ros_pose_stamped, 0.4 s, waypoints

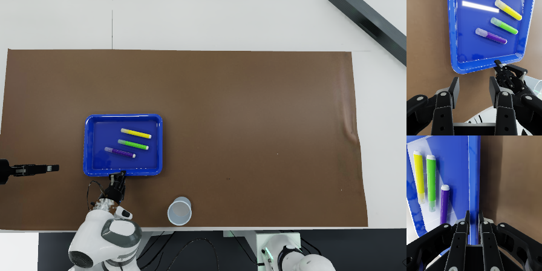R 366 291 41, 57 0 -83, -83 -1 -57, 16. L 403 482 180, 2 -56 -83, 3 -83 56, 44. Camera 442 -23 870, 10 -3 -99, -1 -100 3
right_pose: {position: {x: 0.3659, y: 0.2909, z: 0.0414}, orientation: {x: -0.678, y: 0.673, z: -0.210, w: 0.209}}
right_gripper: {position: 0.0163}
left_pose: {position: {x: 0.4030, y: 0.4816, z: 0.1805}, orientation: {x: 0.956, y: 0.016, z: 0.006, w: 0.292}}
left_gripper: {position: 0.0438}

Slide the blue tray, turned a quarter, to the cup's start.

right_pose: {position: {x: 0.3667, y: 0.2912, z: 0.0585}, orientation: {x: -0.679, y: 0.673, z: -0.208, w: 0.207}}
right_gripper: {position: 0.0000}
left_pose: {position: {x: 0.4029, y: 0.4815, z: 0.1805}, orientation: {x: 0.956, y: 0.015, z: 0.006, w: 0.292}}
left_gripper: {position: 0.0443}
